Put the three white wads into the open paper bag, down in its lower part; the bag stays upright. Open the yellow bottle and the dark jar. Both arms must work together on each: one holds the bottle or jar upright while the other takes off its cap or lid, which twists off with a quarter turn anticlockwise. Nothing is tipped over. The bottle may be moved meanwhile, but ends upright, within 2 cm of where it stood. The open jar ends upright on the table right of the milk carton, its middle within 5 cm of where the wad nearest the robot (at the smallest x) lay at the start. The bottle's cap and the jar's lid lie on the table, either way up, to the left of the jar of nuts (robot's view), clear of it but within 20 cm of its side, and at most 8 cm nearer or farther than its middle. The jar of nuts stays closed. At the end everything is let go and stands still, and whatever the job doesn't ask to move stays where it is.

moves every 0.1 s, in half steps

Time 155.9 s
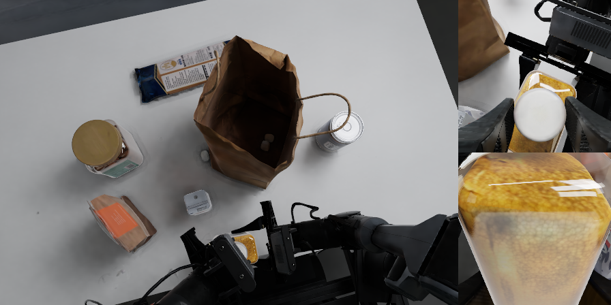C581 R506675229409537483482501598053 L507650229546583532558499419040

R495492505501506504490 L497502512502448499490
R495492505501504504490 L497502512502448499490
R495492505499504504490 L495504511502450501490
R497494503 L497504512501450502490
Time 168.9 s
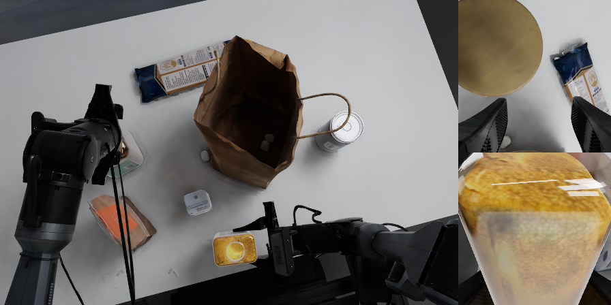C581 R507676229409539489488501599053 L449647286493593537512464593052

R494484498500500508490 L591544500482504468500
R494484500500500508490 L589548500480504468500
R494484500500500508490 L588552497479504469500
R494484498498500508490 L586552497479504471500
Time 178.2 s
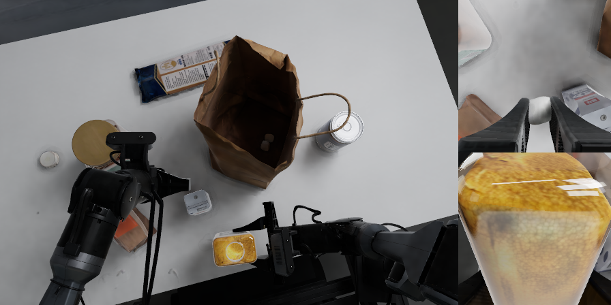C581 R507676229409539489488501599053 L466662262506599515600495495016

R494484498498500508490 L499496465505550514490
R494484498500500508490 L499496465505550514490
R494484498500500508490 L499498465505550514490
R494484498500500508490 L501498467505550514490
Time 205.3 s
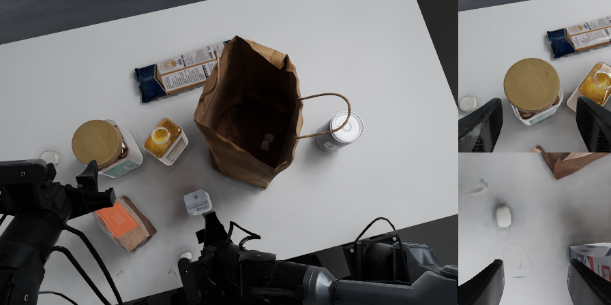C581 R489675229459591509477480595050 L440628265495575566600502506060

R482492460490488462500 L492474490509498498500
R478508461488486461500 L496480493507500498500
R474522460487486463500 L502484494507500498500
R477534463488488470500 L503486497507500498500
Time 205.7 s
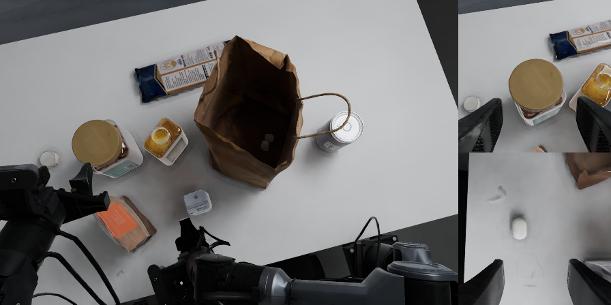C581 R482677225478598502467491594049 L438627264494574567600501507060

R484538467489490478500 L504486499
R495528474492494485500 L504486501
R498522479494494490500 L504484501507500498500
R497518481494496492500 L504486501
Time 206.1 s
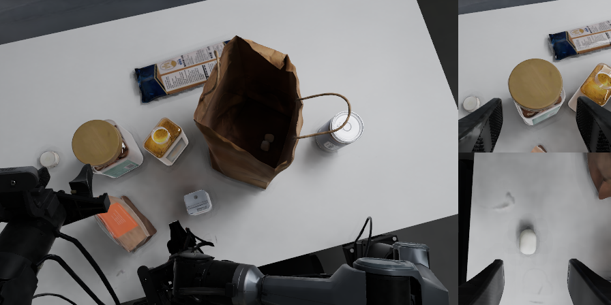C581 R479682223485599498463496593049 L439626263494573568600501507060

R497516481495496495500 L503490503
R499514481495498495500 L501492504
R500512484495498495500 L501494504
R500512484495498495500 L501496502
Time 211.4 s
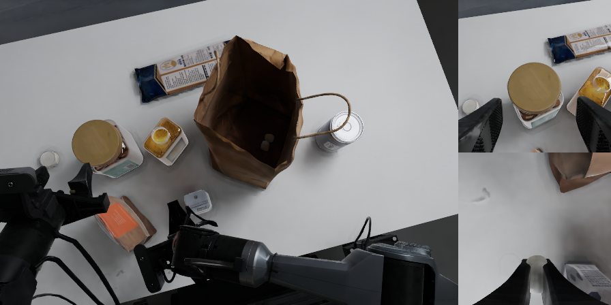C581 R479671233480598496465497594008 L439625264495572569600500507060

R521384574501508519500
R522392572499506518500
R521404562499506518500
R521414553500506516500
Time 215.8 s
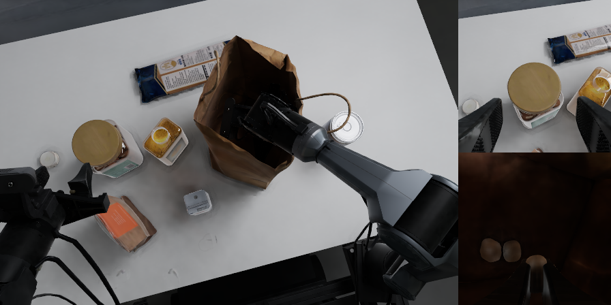C581 R525681296514597518520479596008 L439625264495572569600500507060

R510522480491506489500
R510520480489506489500
R507516481489506489500
R507512483490506491500
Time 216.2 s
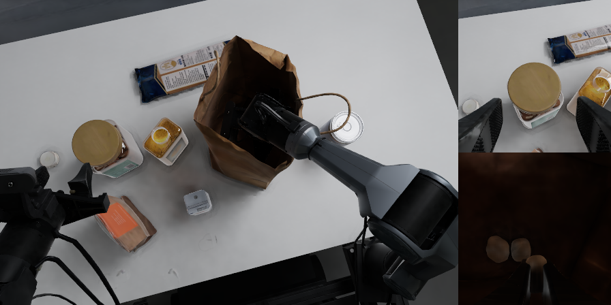C581 R526684294519597513521483596008 L439625264495572569600500507060

R507510483492506492500
R506506487496504493500
R505504489496504493500
R506506487494504490500
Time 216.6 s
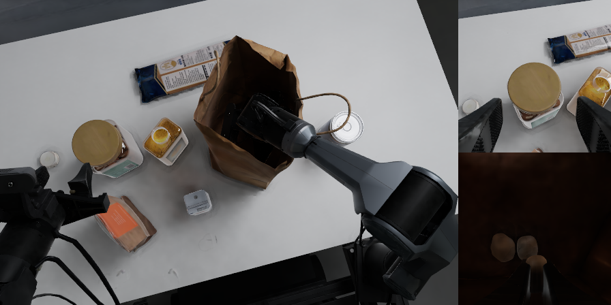C581 R527687292522597509522486596008 L439625264495572569600500507060

R505504489496504493500
R503500490497502495527
R498496491499502496527
R498496493499502498515
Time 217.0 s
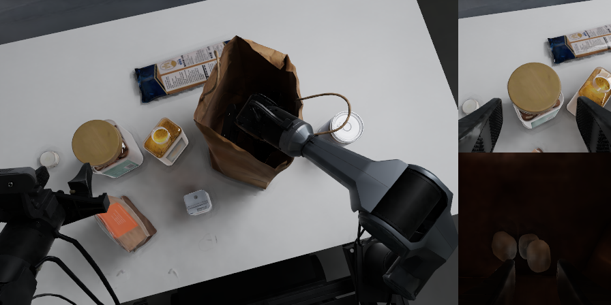C581 R528687292524597507523487596033 L439625264495572569600500507060

R498496493
R498496493
R498498493
R499498496
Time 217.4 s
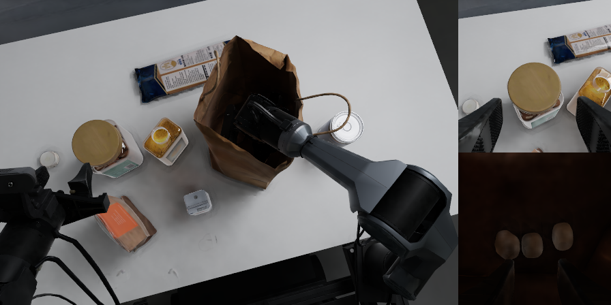C581 R528687291525597507523487596034 L439625264495572569600500507060

hold
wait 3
R494488507507496506500
R486478515511494513500
R476460527521490520500
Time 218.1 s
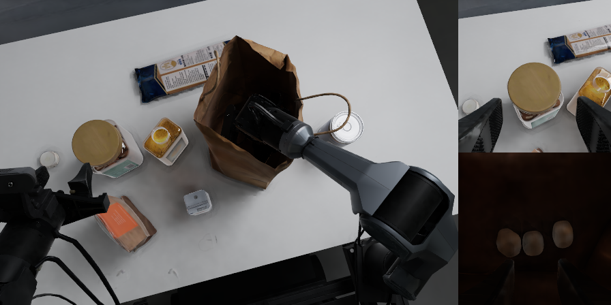C581 R528686291525597507523487596034 L439625264495572569600500507060

R471444540531484525500
R471430538525480523500
R475424532513478520500
R472430517497474520500
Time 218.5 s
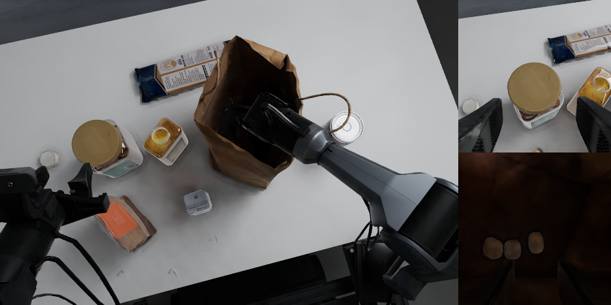C581 R523677295512597519518479596034 L439625264495572569600500507060

R467436506483474524500
R466446497478474529500
R462452494476472533500
R457456497482470535500
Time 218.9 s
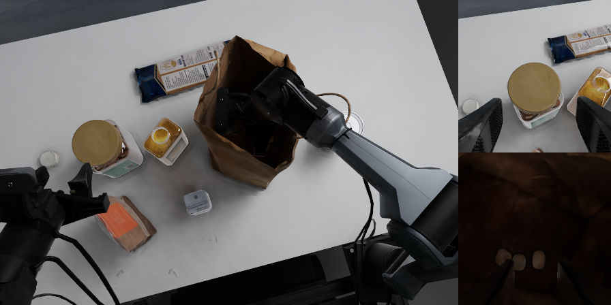C581 R517669296496599509507491599034 L439625264495572569600500507060

R452456499488468538500
R454456500492466537500
R458454501496466536500
R469444500503468534500
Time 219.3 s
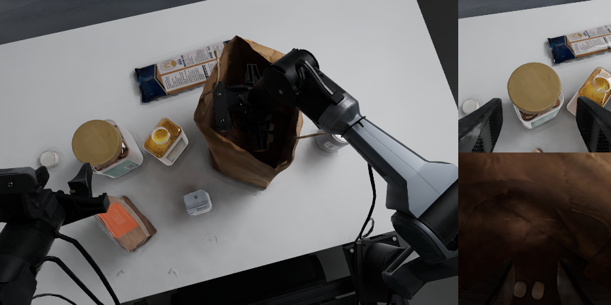C581 R509663295475597499490498600034 L439625264495572569600500507060

R478436496508470533500
R491420504508488533500
R497410510505504535500
R502408509506514531500
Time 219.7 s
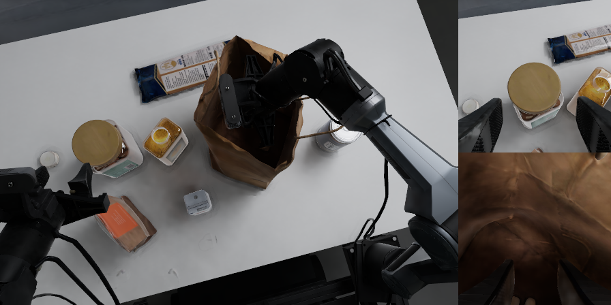C581 R506651294457590498483494598034 L439625264495572569600500507060

R502406507507516529500
R503392497512516526500
R504380493514516525500
R503390480511514520500
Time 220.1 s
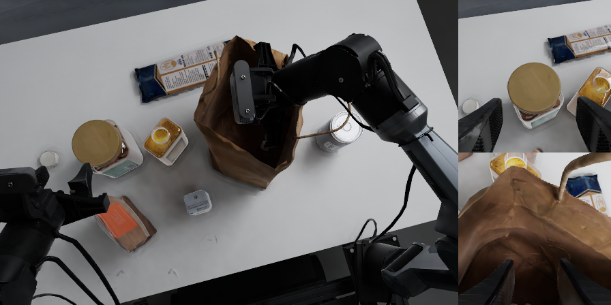C581 R506635293446584506491488599034 L439625264495572569600500507060

R499402465508512517500
R496426445500512515500
R490442431497512512500
R488460424493512511500
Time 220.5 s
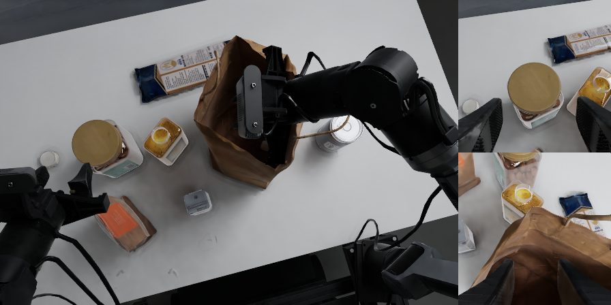C581 R505623284441580509498488599034 L439625264495572569600500507060

R486472424491512512500
R483484427491512512500
R478488430490512514500
R473498431489512516507
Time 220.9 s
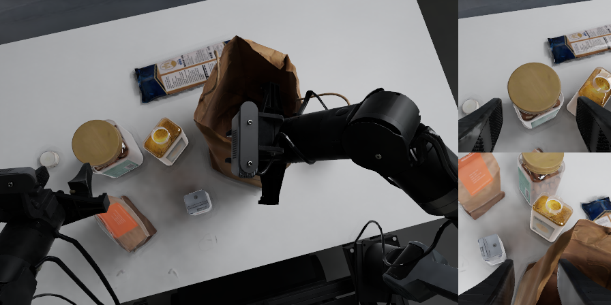C581 R502622270438578505504496600035 L439625264495572569600500507060

R471504430488512515507
R471510432487512517510
R471514432485512519507
R472520434485514519510
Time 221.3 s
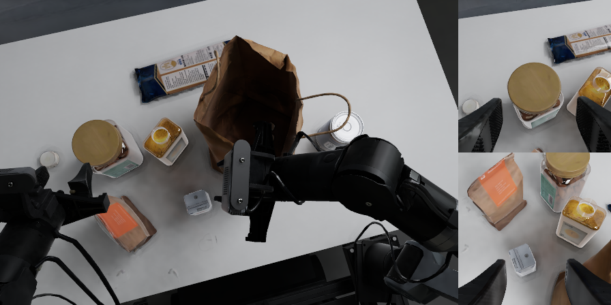C581 R498626257434575501509506599048 L439625264495572569600500507060

R472524434485514519507
R475530439485514519510
R478536444483516518507
R485542455483518516509
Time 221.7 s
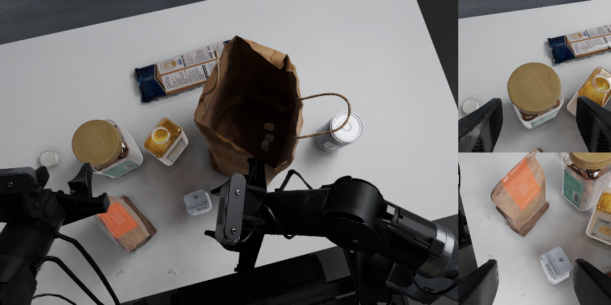C581 R495633246430571498514517597060 L439625264495572569600500507060

R491546464486520515506
R499554475486522513509
R505560483489526511507
R513564491489528509510
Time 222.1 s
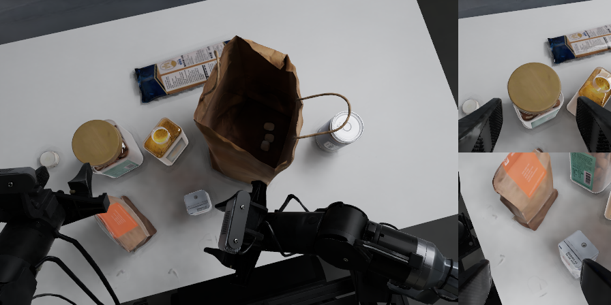C581 R495643240428569498523526594070 L439625264495572569600500507060

R517564498491530510507
R524564504494530509509
R526562509494532507506
R535562518497534503511
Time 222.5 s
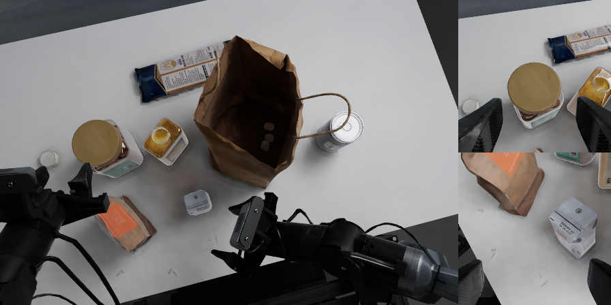C581 R501658238428569506538533586084 L439625264495572569600500507060

R542560522499534502508
R543558524502534501500
R548556528504534499508
R551554533507534498508
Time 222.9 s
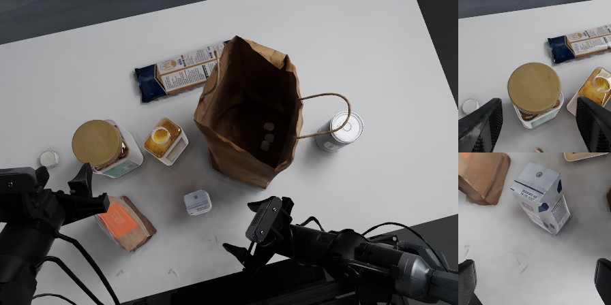C581 R508669240431571517554534577094 L439625264495572569600500507060

R555552536507536496500
R558552539510536492500
R563552542511534491500
R568550546513534489500
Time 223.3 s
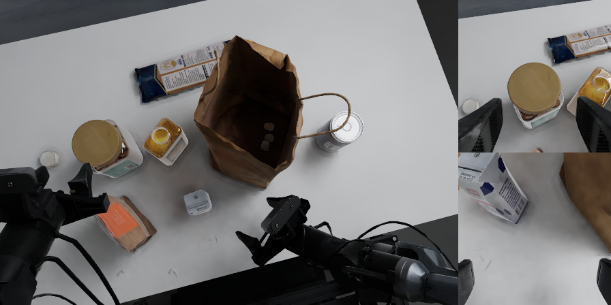C581 R517677245439573530568530567096 L439625264495572569600500507060

R572546547513536489500
R574540547515536490500
R578536550516538488500
R579530553518538488500
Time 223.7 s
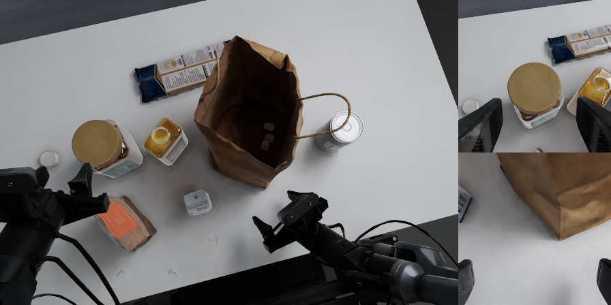C581 R529684251451574545582522553096 L439625264495572569600500507060

R581526553518538488500
R582520556520540489500
R584516556522540487500
R584508558526542488500
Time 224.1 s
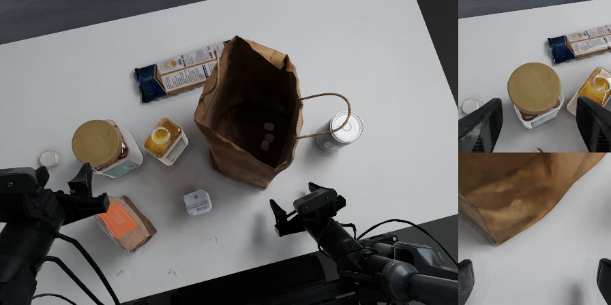C581 R541688258467573560592513536096 L439625264495572569600500507060

R586502559528542489500
R583494560529544491500
R579488559531542492500
R557486542524528494500
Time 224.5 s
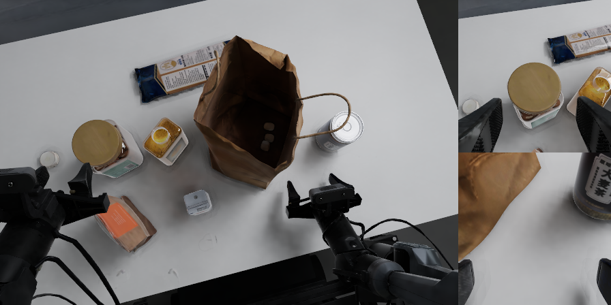C581 R552689266485566574599506515096 L439625264495572569600500507060

R552484539522526494500
R548484536521524493500
R543484531519520493500
R540484529518520495500
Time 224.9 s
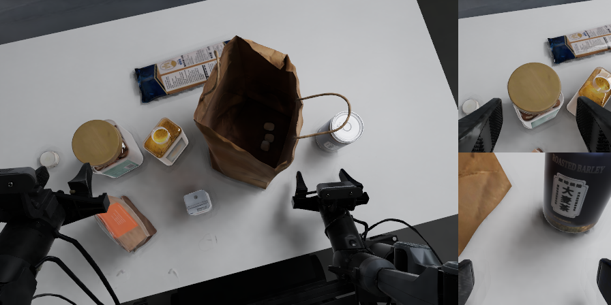C581 R557688270494560580600503505096 L439625264495572569600500507060

R536484528518518495500
R532484527518518496500
R529482524516514496500
R525482523516512496500
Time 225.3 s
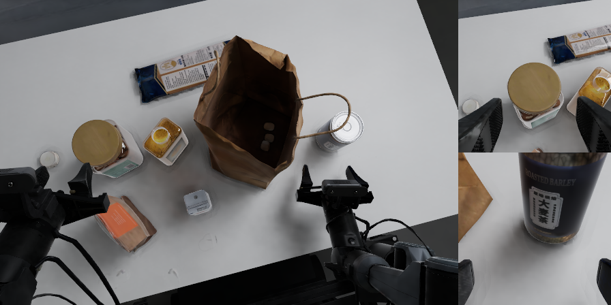C581 R560687272501556583600502498096 L439625264495572569600500507060

R525484521514512495500
R518486517511510497500
R518486517511510497500
R519486520511510497500
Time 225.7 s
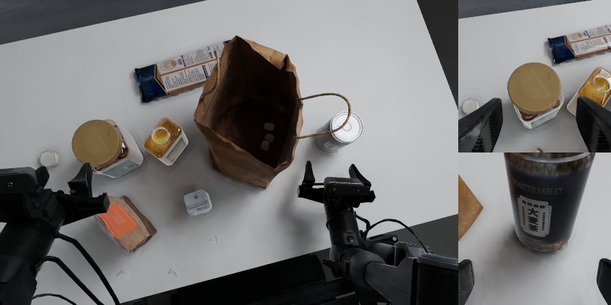C581 R562686274505554584600501493096 L439625264495572569600500507060

R518486517511508497500
R513486514509506496500
R509486511509502496500
R510488509507502496500
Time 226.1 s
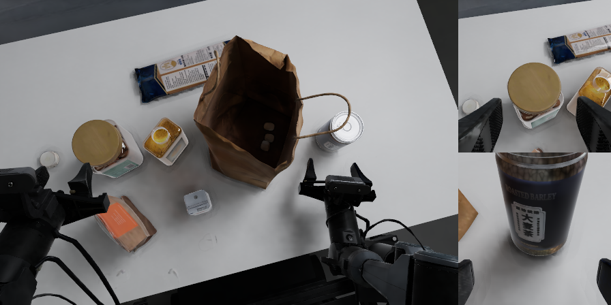C581 R563686275508552585599502490096 L439625264495572569600500507060

R510488509507502496500
R510488509507502496500
R509490506505500495500
R507494504
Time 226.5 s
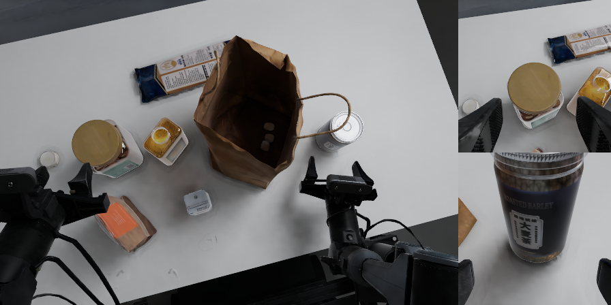C581 R564685276509550586599501489096 L439625264495572569600500507060

R504498501
hold
hold
hold
R505502520502504499500
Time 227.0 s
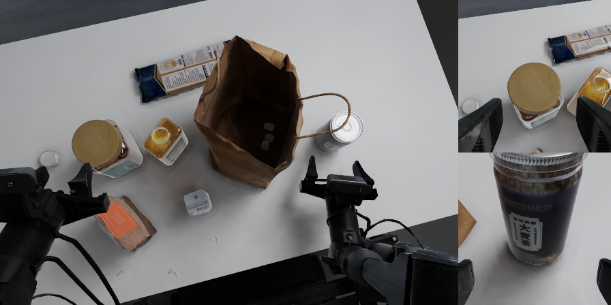C581 R565684276510549586599501488096 L439625264495572569600500507060

R511504542506510500500
R510504555508514500500
R502502554508510502500
R495500540505506504500
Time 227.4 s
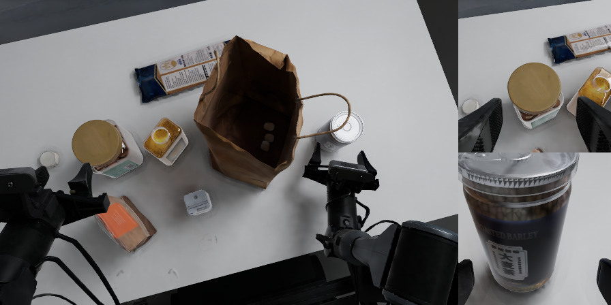C581 R568685284518546587598499480096 L439625264495572569600500507060

R495502534506504502500
R496502530504504501500
R495502528504504501500
R496500524503504503500
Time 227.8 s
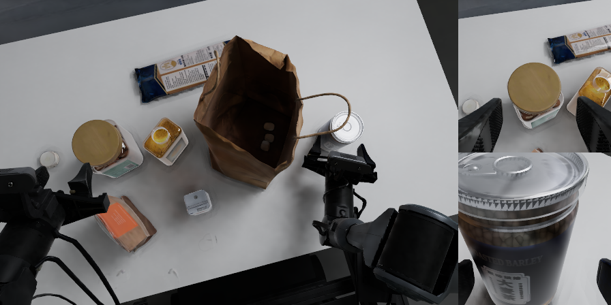C581 R569686288521544587597499476096 L439625264495572569600500507060

R494500521
R494500521504502501500
R493500517
R493500517
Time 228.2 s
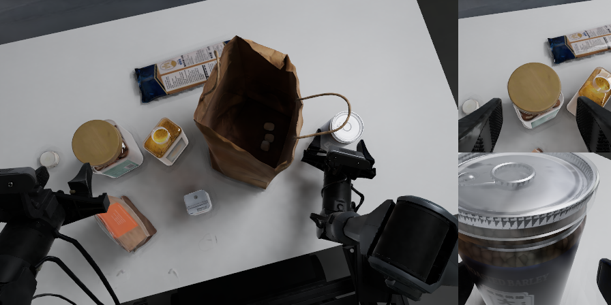C581 R569686291523543587597500474096 L439625264495572569600500507060

R493500517502502501500
R494500515
R494498509502500501492
R495498505501498502492
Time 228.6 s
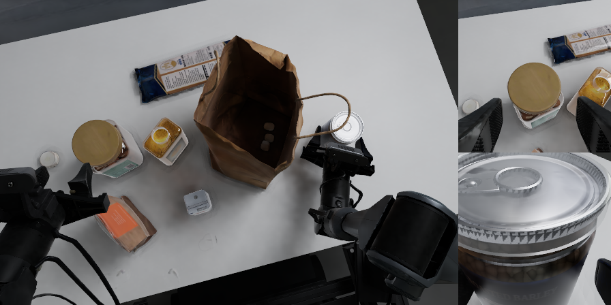C581 R569686292524543587596500473093 L439625264495572569600500507060

R495498503501498502495
R495500503
R495500503
R496500501
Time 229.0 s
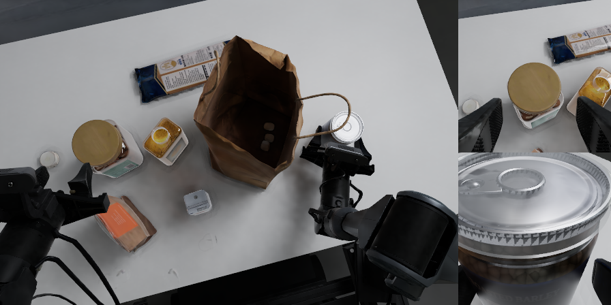C581 R568686293524542587597500474089 L439625264495572569600500507060

R498500501499500502469
R498500501500500500469
R500500500500500500482
R500500500500500500488
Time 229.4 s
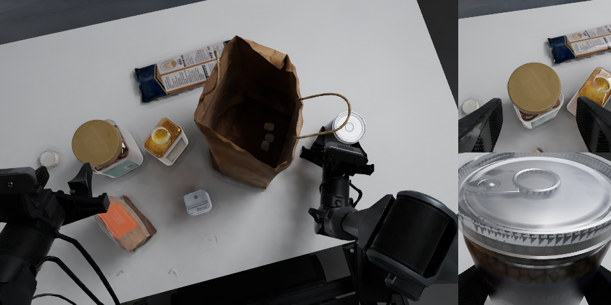C581 R568686293523542588597500474070 L439625264495572569600500507060

R500500500500500500488
R500500500500500500488
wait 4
R492478500500496500490
R485456502500492500490
R470434502500476500490
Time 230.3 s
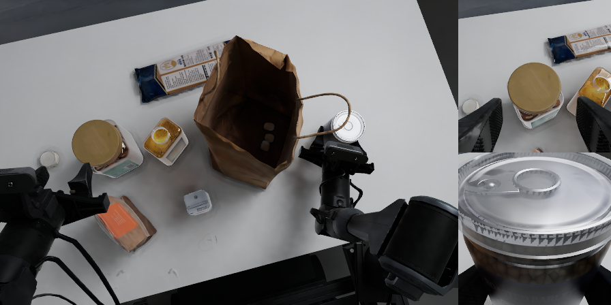C581 R566683293520544588597501478070 L439625264495572569600500507060

R460420502502466499490
R457422492502458499490
R452428487502452499490
R452438479502448499490
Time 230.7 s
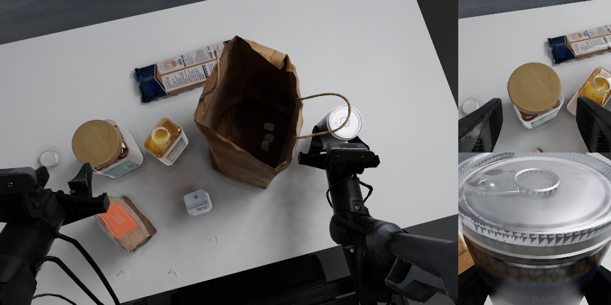C581 R560672292500544590600501499070 L439625264495572569600500507060

R454444473505448497490
R456450465505448497490
R455454459504448499490
R455458451504448499490
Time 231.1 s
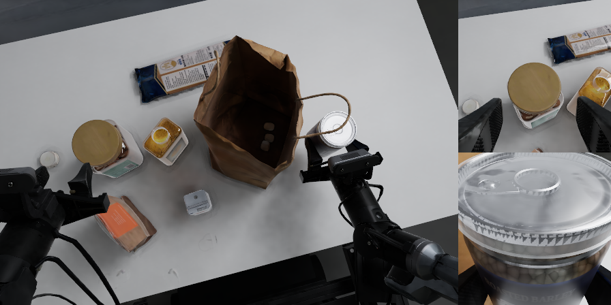C581 R553666286475545586596502527070 L439625264495572569600500507060

R455462444504448499490
R457468436506448500490
R461470431506448500490
R462472425506448500490 L501480488
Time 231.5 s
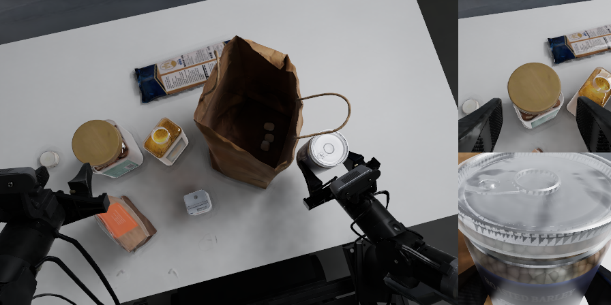C581 R547662275452545576585502553070 L439625264495572569600500507060

R463472422504448499490 L500458477
R469474417504450499490 L521458468493512502500
R473476416504452499490 L541472465488526505500
R484476415504458501490 L562498469486538506500
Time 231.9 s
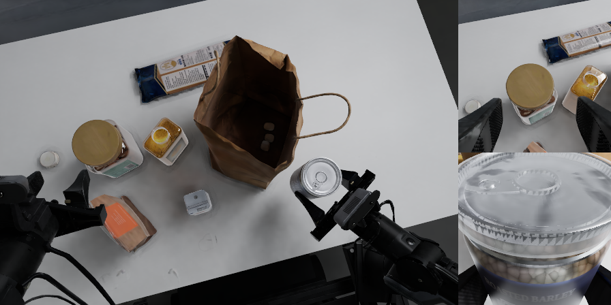C581 R543660261434545560568501574070 L442619260498573569600502500060

R490476416503462503490 L571512474484544506500
R490478431503468503490 L577520477486548506500
R486482446504474501490 L576524479486548506500
R460484464505474504490 L576530481486548506507
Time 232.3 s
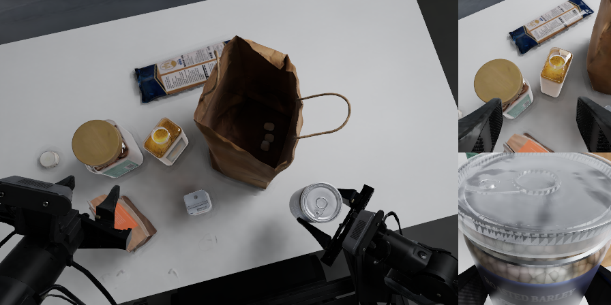C581 R541659250424545547554502584070 L454620257512577563597506475061

R437486474505472505490 L576536481486548506507
R419482472507472506490 L574542481486550506508
R441474488505478512490 L550536485488534505505
R441468490508478515490 L550540483486534505500
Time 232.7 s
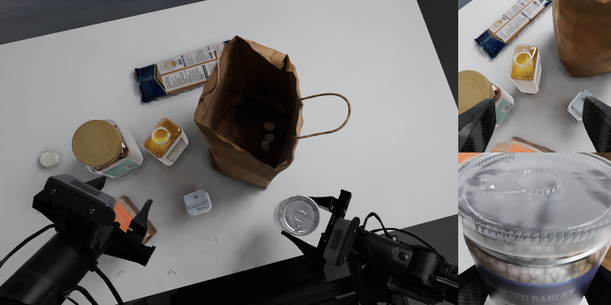C581 R533661246420548537543501590070 L463623255523579557589508454070

R452470493505478514490 L533532486489522503500
R437472479503466513490 L544538483487532503500
R423474464501456513490 L553544479486538505500
R414480452501448513490 L566550472486548505508
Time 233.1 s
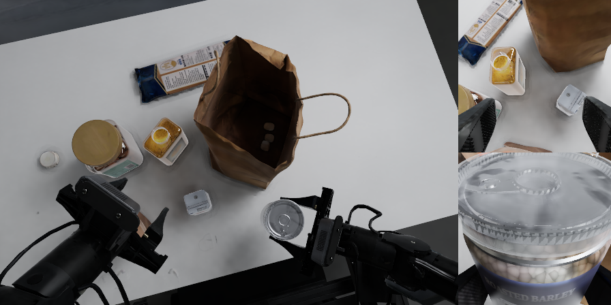C581 R525662243415547523526500596070 L471626253531581550579508439072

R416482450503446513490 L567554468486550505508
R425488457503450513490 L565552466486550505508
R431494458503450511490 L566552464488550505505
R440496461503450511490 L562552461488550505507
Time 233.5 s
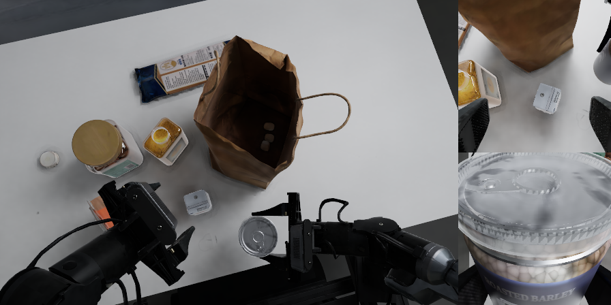C581 R514665235411546498499503600070 L481632248540583538559508420083

R449500465503452511490 L561552461489552503505
R458506472504452509490 L559552460489552503500
R463512475504452509490 L558550456489552503500
R471520478504452509490 L555552451489550503500
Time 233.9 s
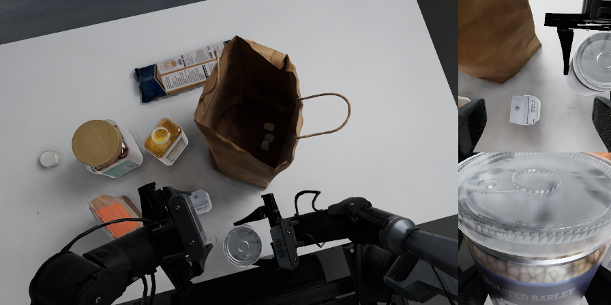C581 R508670231415546475474503596070 L490638243547585525535507407086

R477526479502450509490 L553552450489550501500
R483528485501456511490 L547550449489548501500
R491522489501462511490 L542546453491544502500
R494510492502474509490 L529536462491532502500
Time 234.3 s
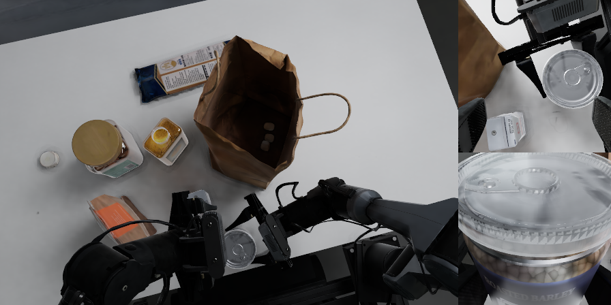C581 R506677229422545456452503588070 L497644237551585511512506401086

R495504495502480509490 L524532467491526502500
R495502496502484509490 L519528470489522501500
R494500498500486508490 L516528471489520501500
R497498497500488508490 L514526471489518501500
